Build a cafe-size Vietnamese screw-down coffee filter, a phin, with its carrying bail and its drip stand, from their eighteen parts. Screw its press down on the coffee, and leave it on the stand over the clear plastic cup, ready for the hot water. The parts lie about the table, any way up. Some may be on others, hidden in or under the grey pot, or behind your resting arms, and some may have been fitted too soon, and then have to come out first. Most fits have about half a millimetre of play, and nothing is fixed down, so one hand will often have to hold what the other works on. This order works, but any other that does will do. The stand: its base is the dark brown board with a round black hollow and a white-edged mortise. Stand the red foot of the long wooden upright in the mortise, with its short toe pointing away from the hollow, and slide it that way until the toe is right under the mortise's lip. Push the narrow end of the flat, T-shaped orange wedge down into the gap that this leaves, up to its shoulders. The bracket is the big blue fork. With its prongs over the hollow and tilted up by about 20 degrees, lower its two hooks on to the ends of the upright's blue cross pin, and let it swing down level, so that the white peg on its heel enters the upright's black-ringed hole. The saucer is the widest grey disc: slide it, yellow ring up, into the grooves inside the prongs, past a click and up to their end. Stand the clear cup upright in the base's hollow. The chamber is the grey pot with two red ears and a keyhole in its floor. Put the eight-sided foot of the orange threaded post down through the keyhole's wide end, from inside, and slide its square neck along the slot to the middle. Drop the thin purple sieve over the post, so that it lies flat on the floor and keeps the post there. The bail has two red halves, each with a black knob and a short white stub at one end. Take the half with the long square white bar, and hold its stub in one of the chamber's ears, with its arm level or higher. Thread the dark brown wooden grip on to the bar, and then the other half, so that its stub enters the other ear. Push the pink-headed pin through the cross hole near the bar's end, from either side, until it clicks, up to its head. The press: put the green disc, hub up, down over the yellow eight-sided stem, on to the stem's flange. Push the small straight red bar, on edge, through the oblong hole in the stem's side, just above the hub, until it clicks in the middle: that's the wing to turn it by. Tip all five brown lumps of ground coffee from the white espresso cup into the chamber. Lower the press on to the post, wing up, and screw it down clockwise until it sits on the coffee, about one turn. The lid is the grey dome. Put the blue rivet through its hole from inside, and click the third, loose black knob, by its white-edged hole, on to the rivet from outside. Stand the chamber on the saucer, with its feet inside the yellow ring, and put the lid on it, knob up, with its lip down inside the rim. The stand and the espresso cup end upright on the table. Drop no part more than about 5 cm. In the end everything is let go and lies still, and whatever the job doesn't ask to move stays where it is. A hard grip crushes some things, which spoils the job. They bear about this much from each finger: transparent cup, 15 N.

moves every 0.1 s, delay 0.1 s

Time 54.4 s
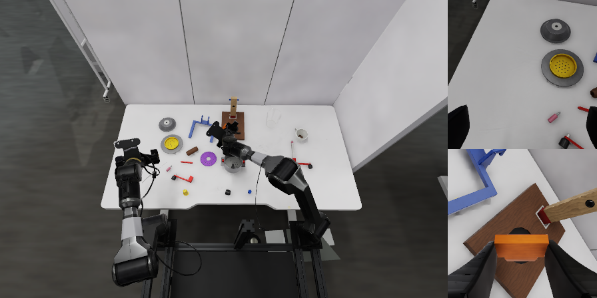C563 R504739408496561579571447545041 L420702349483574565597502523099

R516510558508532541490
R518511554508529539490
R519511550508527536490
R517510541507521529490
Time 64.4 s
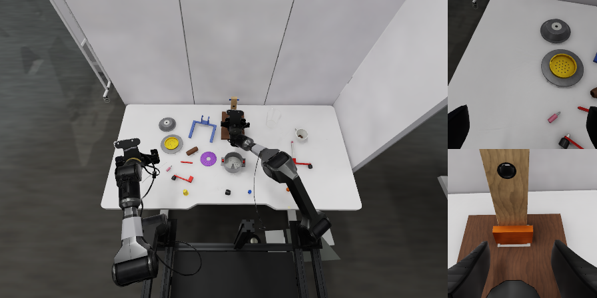C563 R516743427502550586600506494053 L420702349483574565597502523099

R557445499501522505500
R575466499494529504500
R587492491486533502500
R589506484481534502500
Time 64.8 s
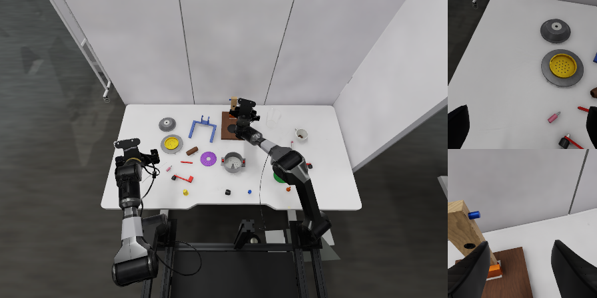C563 R535727427522551583594510469053 L420702349483574565597502523099

R575511479479530503500
R562512476480526504500
R541514485485517504500
R526515494490510503500
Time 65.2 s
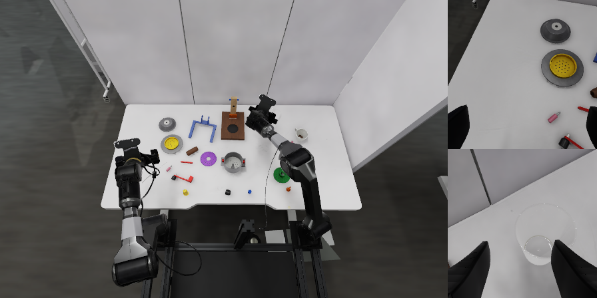C563 R559730421543567561580504440053 L420702349483574565597502523099

R511511499495504501500
R503509499497501500500
R499509498
R499509498
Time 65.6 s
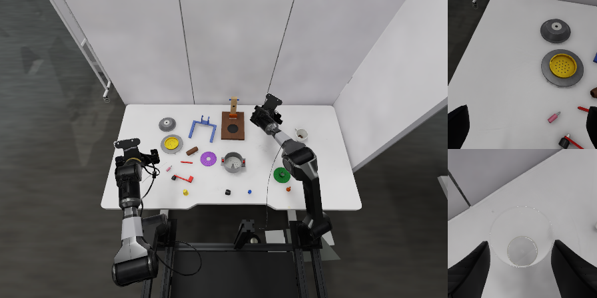C563 R562731421543568559578504438053 L420702349483574565597502523099

R499509498
R499509498
R499508498
R499505499
R499503499
hold
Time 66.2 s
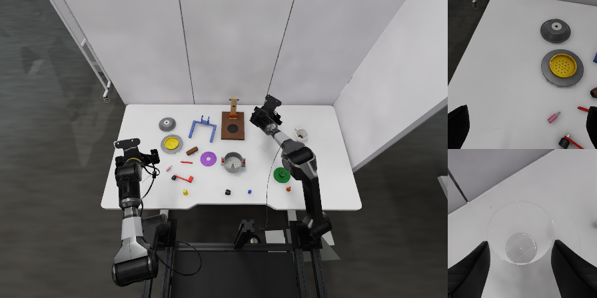C563 R562733421544570557578502438053 L420702349483574565597502523099

hold
R499498500
R499498500
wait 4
R502504504500500500539
R504509507500500500539
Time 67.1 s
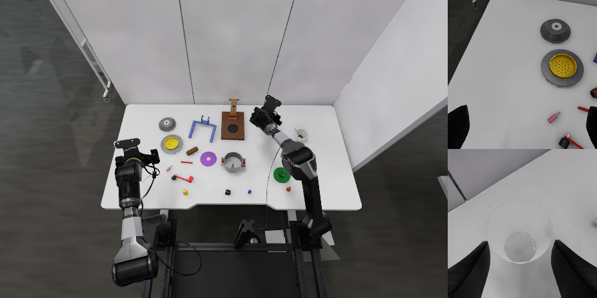C563 R561733421544570557578502437067 L420702349483574565597502523099

R507513510500500500525
R509516512500500501506
R511516514
R511515515
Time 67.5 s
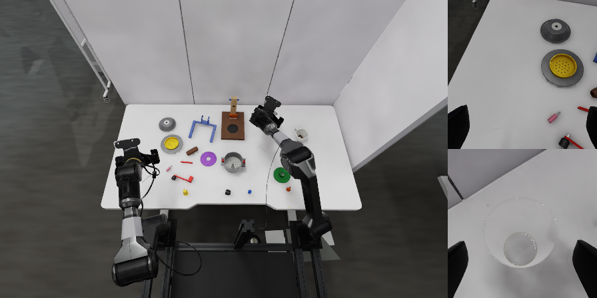C563 R563737423544570556577501437091 L420702349483574565597502523099

R509513514
R507511512
R505507509
R503504506
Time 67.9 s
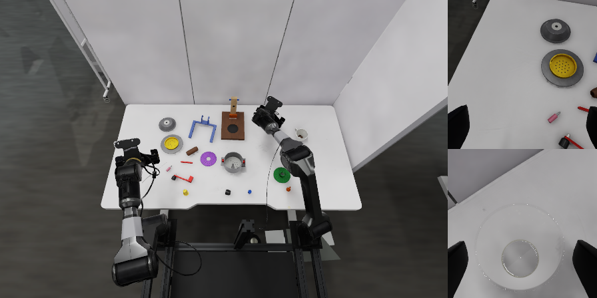C563 R565741426544570556577502436091 L420702349483574565597502523099

R502501505
R502500504
R502501504
R502501504
R502501503
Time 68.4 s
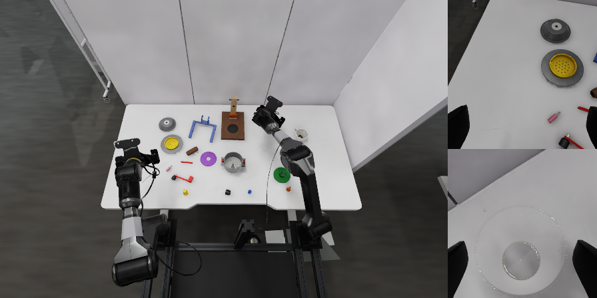C563 R566741426544570556577503437091 L420702349483574565597502523099

R501501502
hold
hold
R500499500500500499495
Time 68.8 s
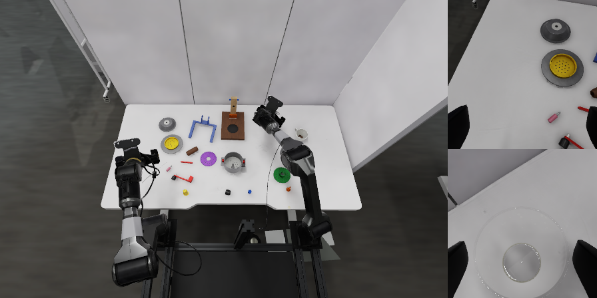C563 R566742427543570556578503437091 L420702349483574565597502523099

R500499500500500499495
R500499500500500499495
R500499500500500499495
R501500500500500500495
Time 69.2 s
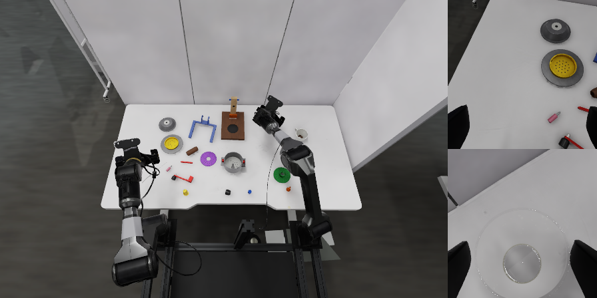C563 R566742427543570557578502437084 L420702349483574565597502523099

R501500500500500500495
R500500499500500500495
R500500499500500500495
R500501499500501500495
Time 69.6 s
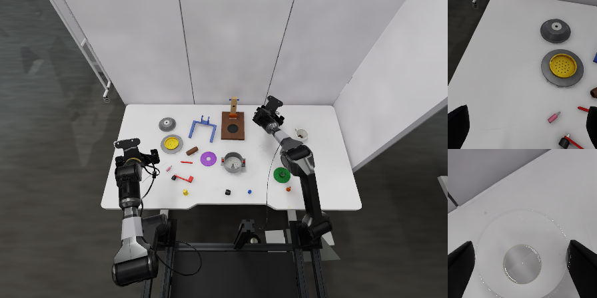C563 R566742427544570557578502437078 L420702349483574565597502523099

R501500499500501500495
R501500499500500500495
R500500500500500500495
hold
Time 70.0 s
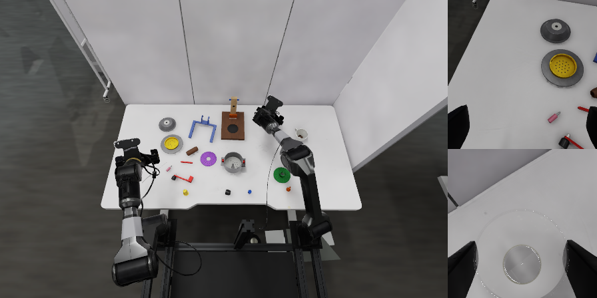C563 R566742427544570557578502437073 L420702349483574565597502523099

hold
R500500500500500500508
hold
hold
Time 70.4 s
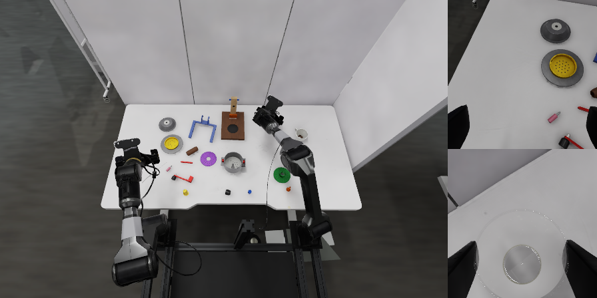C563 R566742427544570557578502437073 L420702349483574565597502523099

hold
R499487499
R499473499
R477465499500492500500
R456461497499485502500
R432469494499478502500
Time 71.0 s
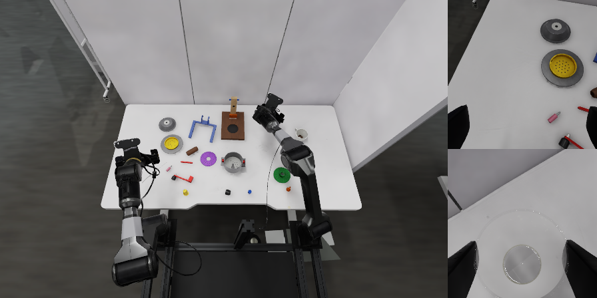C563 R562735428541570559582501442073 L420702349483574565597502523099

R417479490499474502500
R413487486499472501500
R413489485500471501500
R418492484501473502500
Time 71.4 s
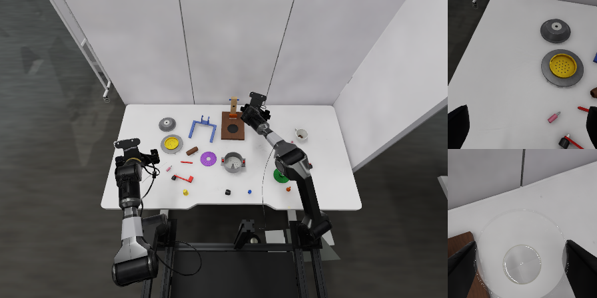C563 R537731424523571566595499468073 L420702349483574565597502523099

R424494484501475502500
R440501486501480502500
R453508488501484502500
R471514493501491502500
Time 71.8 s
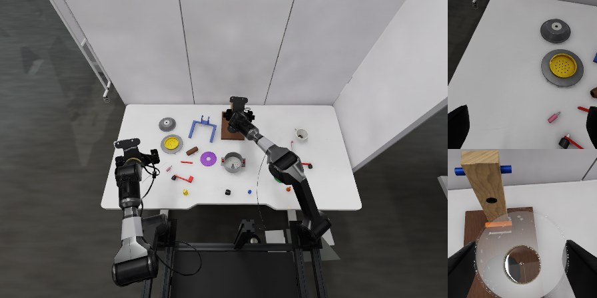C563 R516730420507570571600500491073 L420702349483574565597502523099

R484519496500495502500
R492516498
R495509500
R496503500
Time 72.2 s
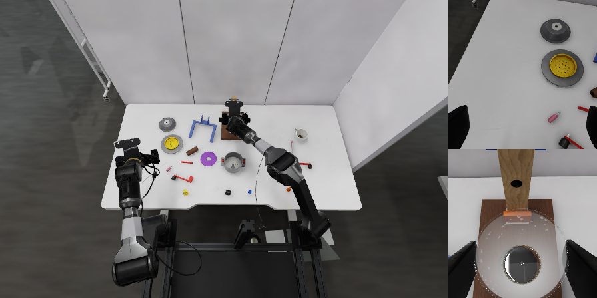C563 R514735419504571570600501494073 L420702349483574565597502523099

R496500500
R496500500
R496500500
R497500500
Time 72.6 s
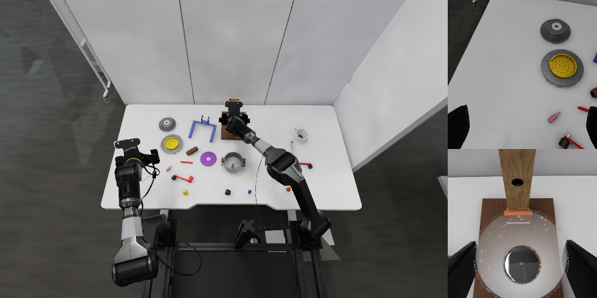C563 R513735419503571571600501495073 L420702349483574565597502523099

R497500500
hold
hold
hold
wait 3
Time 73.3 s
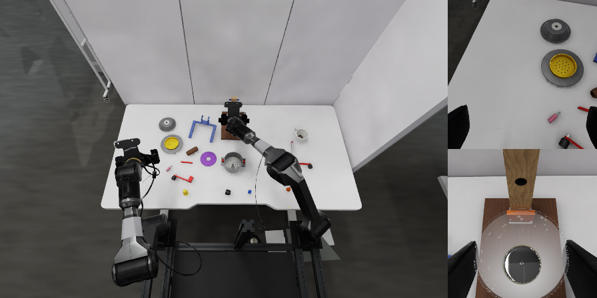C563 R513735419502571571600501495073 L420702349483574565597502523099

R500501499
R500502499501500502500
R500505499
R500507499
R501505499
R501504500
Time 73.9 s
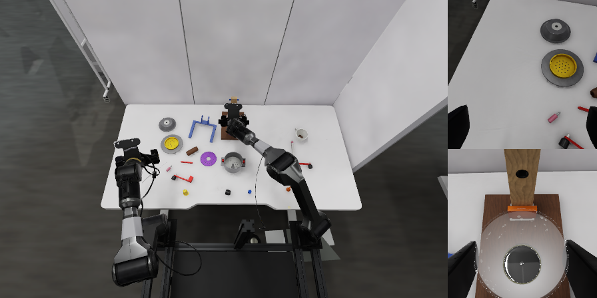C563 R512738418501570571600503495073 L420702349483574565597502523099

R501502500
hold
hold
hold
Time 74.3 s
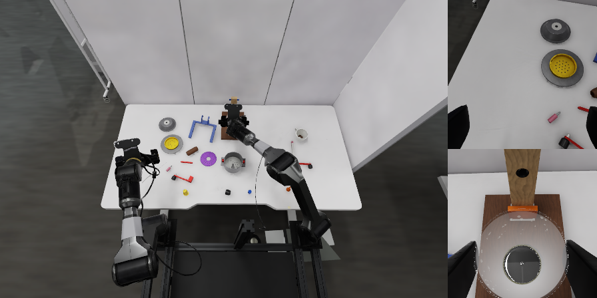C563 R512738418501570571600503495073 L420702349483574565597502523099

hold
hold
hold
hold
hold
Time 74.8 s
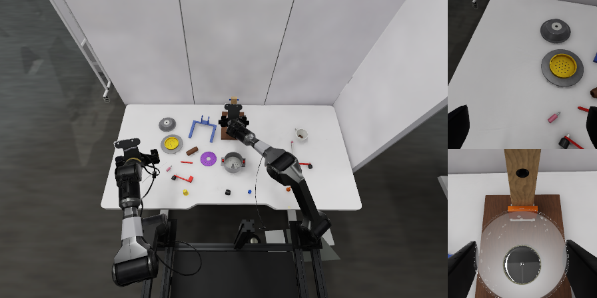C563 R512738418501570572600503495073 L420702349483574565597502523099

R501501499499500500517
R501501499500500500517
R500500500500500500510
R500498501
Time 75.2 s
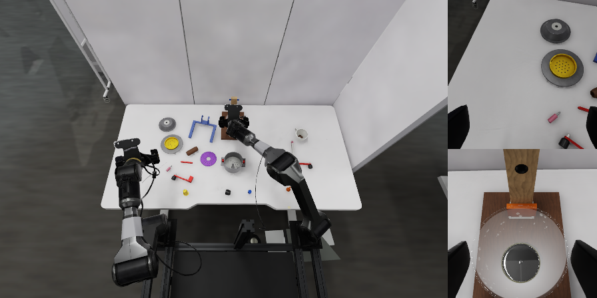C563 R513739418501570571600503495089 L420702349483574565597502523099

R500496501
R500496501
R500497501
R500497501
R500497501
R500497501
R499497501
R499498501
hold
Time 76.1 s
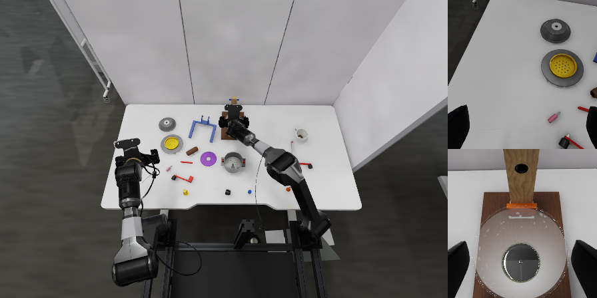C563 R512739418501570571600503495089 L420702349483574565597502523099

hold
hold
hold
R500492490 L500503517502503501460
R501483481 L500507535505505502460
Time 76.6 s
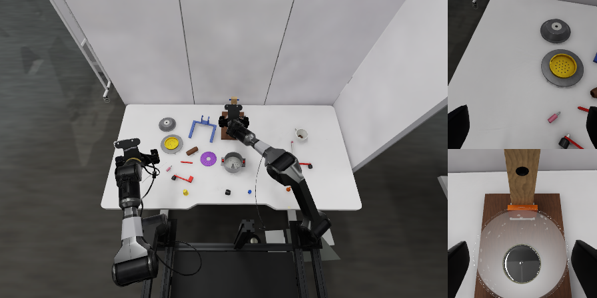C563 R512738418501570572600503495089 L420702350483574565597503523086

R512475476499501499500 L502510548507506503460
R522471475498502498500 L504512553508507503466
R545469481497504497500 L510519560510509502478
R562469486495505497500 L513525566511510503492
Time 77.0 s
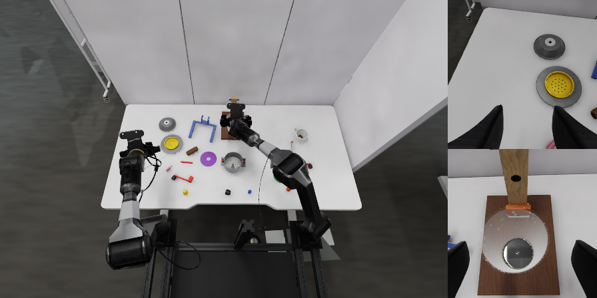C563 R517726411501569572600504495089 L420707367486569571599503516034

R574471487494506498500 L520532568513512503500
R581473486494506498500 L525535567514513503500
R580477480494506498500 L532540561515513502500
R577479476494505498500 L537543556515514501500
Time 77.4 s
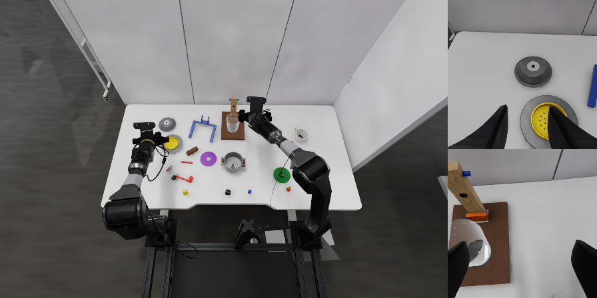C563 R541713408506572569599504488089 L427720388494559581600504504033

R575482471494505499500 L544546546516515500500
R574483466494505499500 L549548539516515499500
R572486460495505500500 L552548526516515497500
R569489455495504500500 L553547517515515496500
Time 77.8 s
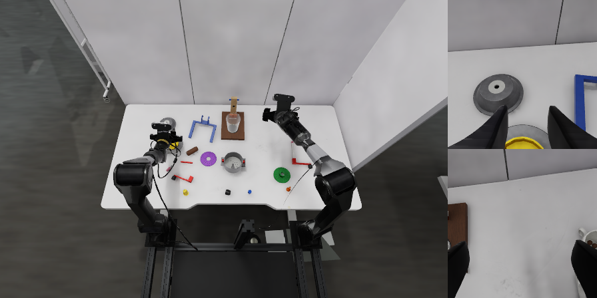C563 R566704398510574567598504482089 L441737402507546589599504490033

R565492450496504500500 L547540507514513495500
R562494446496503501500 L542534502512512495500
R556498440497503501500 L530522503509508496500
R552500436498503501500 L521513507506505497500
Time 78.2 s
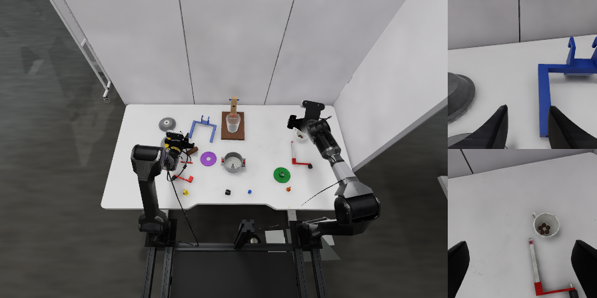C563 R587698381512575566597505477089 L454751404520535592597502478033

R544505433499504500500 L513504507504503498500
R538508432500503500500 L508498505503502499500
R527512440500503500500 L506497502
R518514449500502500500 L505497501
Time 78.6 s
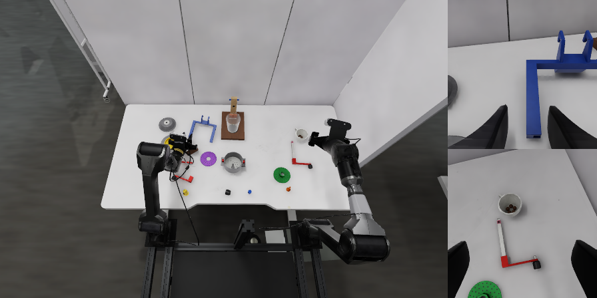C563 R602697359516572567596505472089 L455753405522533592597502476033

R511515457501502500500 L505497501
R509516460 L505497500
R504514474 L505497500
R500511487 L503498500
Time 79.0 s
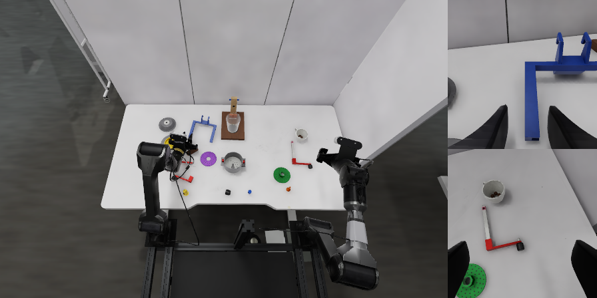C563 R606699346518570569595505470089 L456753405522532592597502476033

R498509496
R498508498
R498508498
R498508498
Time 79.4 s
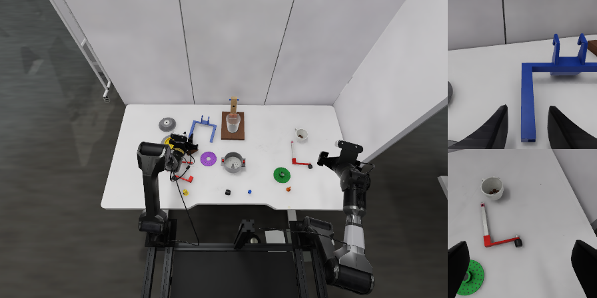C563 R605699345518570569595505470089 L457753405523531592597502475033

R498506499
R499504499
R500503500
R500502500
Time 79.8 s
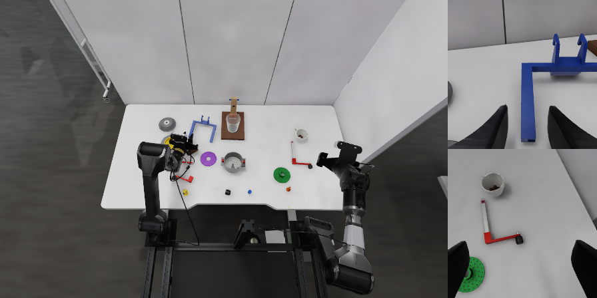C563 R605701345517571568595505470089 L457753405523531592597501475033

hold
hold
hold
L502502509
L505503517
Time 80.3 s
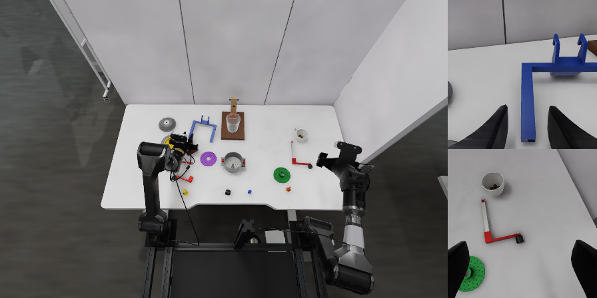C563 R605701345517571568595506470089 L457752406523531592597502475033

L507506524
L508512524498499500500
L507515524497499500500
L506516524496499500500
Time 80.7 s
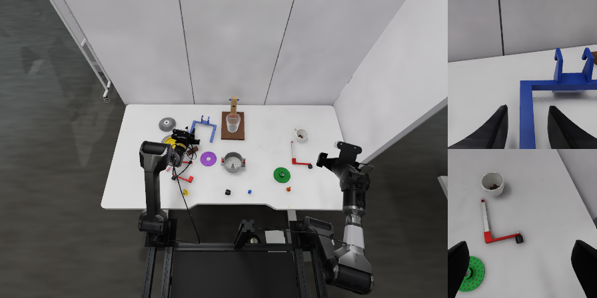C563 R605701345517571568595505470089 L460752415524528593597502475033

L504515522496499500500
L504514520497499500500
L503512511497499500500
L502510504497499500500
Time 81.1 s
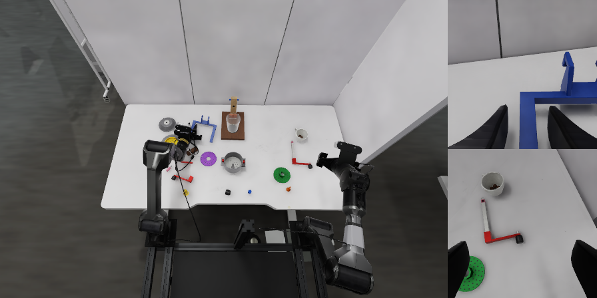C563 R605701345517571568595505470089 L461755422524528593597502475033

L500509500497499500500
L500507499497499500500
L499507499497499500500
L500507499497499500500
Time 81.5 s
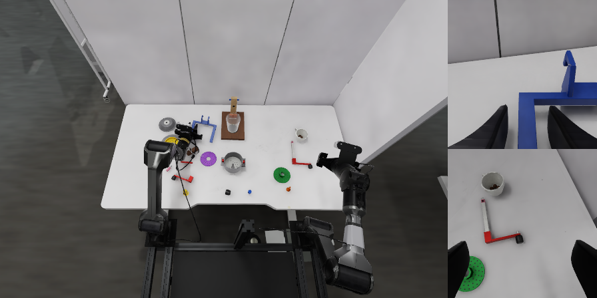C563 R605701345517571568595505470089 L461756422524529593597501475033

L500505499
L500504499
hold
hold
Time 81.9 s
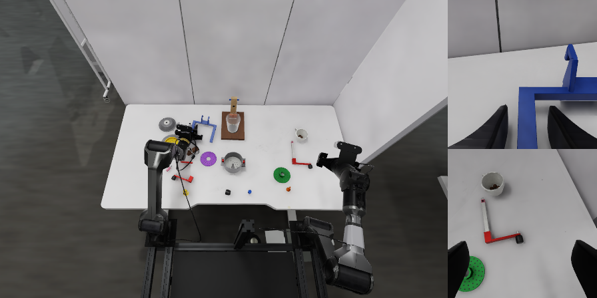C563 R605701345517571568595505470089 L461757422523531592597501476033

hold
L500500500500500500468
L500500500500500500468
L500500500500500500482
